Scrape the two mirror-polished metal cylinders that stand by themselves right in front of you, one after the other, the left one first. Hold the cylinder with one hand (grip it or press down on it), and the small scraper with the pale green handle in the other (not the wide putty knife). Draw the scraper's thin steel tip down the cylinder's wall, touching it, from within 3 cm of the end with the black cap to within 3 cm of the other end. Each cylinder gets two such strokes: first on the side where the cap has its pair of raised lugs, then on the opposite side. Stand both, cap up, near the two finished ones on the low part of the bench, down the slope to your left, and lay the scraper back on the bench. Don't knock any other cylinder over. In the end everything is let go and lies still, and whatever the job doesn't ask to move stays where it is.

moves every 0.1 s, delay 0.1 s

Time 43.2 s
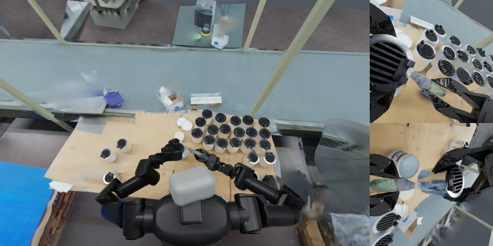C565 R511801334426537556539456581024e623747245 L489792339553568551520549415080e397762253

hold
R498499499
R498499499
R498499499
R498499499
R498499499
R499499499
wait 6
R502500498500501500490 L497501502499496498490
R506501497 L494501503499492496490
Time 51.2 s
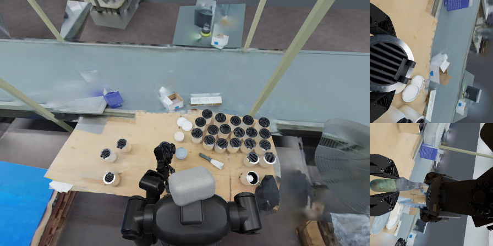C565 R464806312471502596593475528024e563781229 L461799347497551586598486513081e447779214

R504517510
R504517510
R505516510e499502515
R505516510e499501516
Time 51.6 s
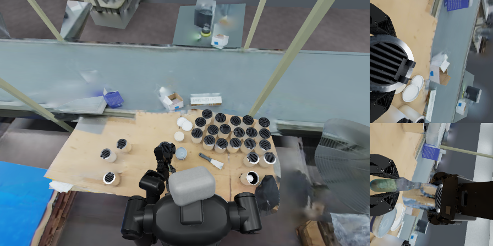C565 R465813315471502596593475528024e562781232 L461799347497551586598486513081e447779214

R503514511
R504515510
R504514510
R505512509
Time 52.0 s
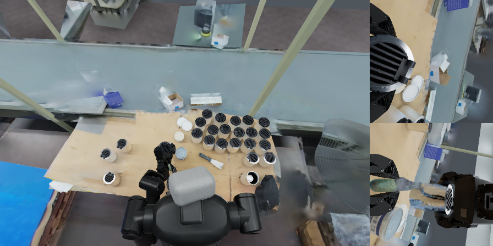C565 R465819317471502596593475528024e560782236 L461799347497551586598486513081e447779214

R504509508
R504504506e501500509
R503501504e502500507
R503499503
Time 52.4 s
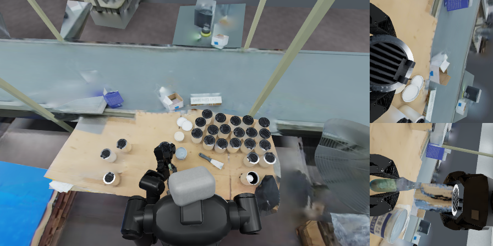C565 R465822319471502596593475528024e559782239 L461798347497551586598486513081e447779214

R503499503
R503499503
R503499503
R503499503
R503499503
R503501498 L492504499499499500490
R504503493 L483508498497499501490
R518507475497503502490 L458519495494497502490
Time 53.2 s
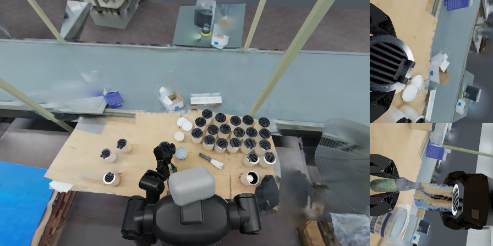C565 R465822318471502596593475528024e560782238 L460799347497552585598485512081e446779214

R533509462495506504490 L438526494493495503490e470499500
R544510455493506505490 L432526495493494503490e464498501
R551510455493506505490 L435522497494495504490
R557509459492507505490 L440519497495496503490
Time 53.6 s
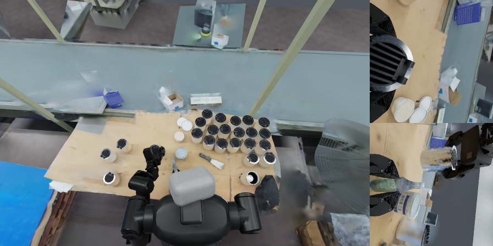C565 R481824306479506598596482521024e569780230 L439809344491560579598489519081e437779214

R559509462492508505490 L444517497495496502490
R561506467492509505490 L445515496494496502490e470495505
R563506469492509504490e532478464 L446513497495496501490e468494506
R564505472492510505490e531475463 L443513497495496502490
